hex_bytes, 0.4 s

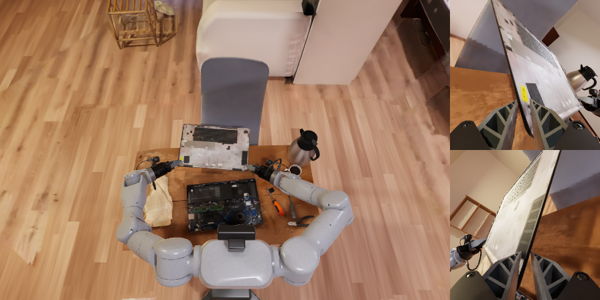R 111 1272 586, -82 25 52, 49 79 38, 10. L -251 1273 606, 78 26 57, 56 -70 -44, 13. Camera 1374, 0 88 47, 100 1 0

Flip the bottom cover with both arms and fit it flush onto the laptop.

83473672499A80F4CFFFF7B693E7696897AEA8BFFF
